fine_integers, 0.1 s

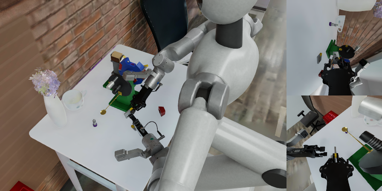R 317 91 91, 26 70 -67, 81 -54 -24, 7. L 282 142 95, 80 -54 -24, 33 6 94, 47. Camera -76 710 983, 32 -60 -73, -88 -47 0
31682,9066,9146,-22104,-10357,-7838,682,28191,14240,9452,15214,10523,5226,4739

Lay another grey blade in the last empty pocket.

31224,8613,10311,-22005,-10371,-7781,0,28202,14243,9544,15210,10484,5237,4918
